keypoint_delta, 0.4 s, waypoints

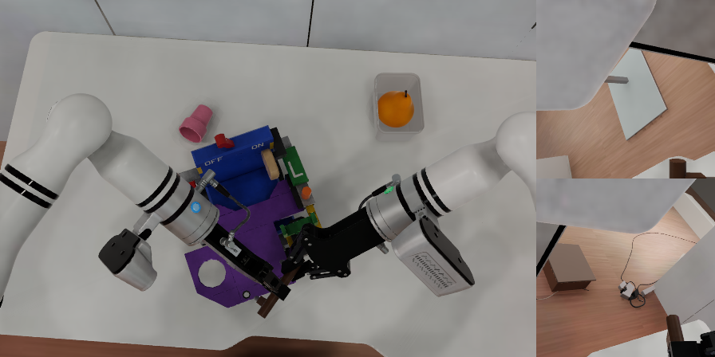R 34 685 89, -74 58 -34, -67 -57 47, 12. L 11 683 63, 66 57 -48, -47 82 33, 11. Camera 920, 0 95 30, 100 0 0

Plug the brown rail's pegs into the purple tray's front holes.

R501500500491494506507507495 L501501500494509503504492496
